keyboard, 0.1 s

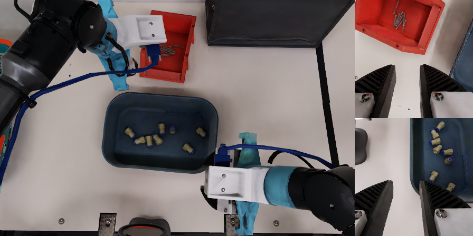R 60 568 46, -57 81 14, 7 -12 99, 32. L -102 551 298, 16 95 29, 17 26 -95, 29. Camera 691, 0 96 28, 100 0 0

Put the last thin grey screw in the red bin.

-
